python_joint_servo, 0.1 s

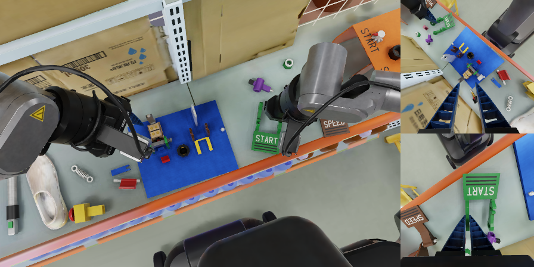R joints -87 -86 83 -120 86 -74 -5, 322 -256 32, 0 0 -100, 48 88 0, 8. L joints -101 70 -75 -93 -52 -77 1, 376 101 170, -10 -43 -90, -70 67 -24, 35. Camera 205 11 846, 18 -6 -98, -33 -94 0
right.servo_j([-1.515, -1.494, 1.444, -2.095, 1.497, -1.288, -0.092])
right.gripper.move(0.008)
left.servo_j([-1.763, 1.217, -1.312, -1.621, -0.910, -1.347, 0.018])
left.gripper.move(0.035)

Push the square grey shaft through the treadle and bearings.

right.gripper.move(0.000)
left.servo_j([-1.584, 1.277, -1.291, -1.663, -0.857, -1.211, -0.039])
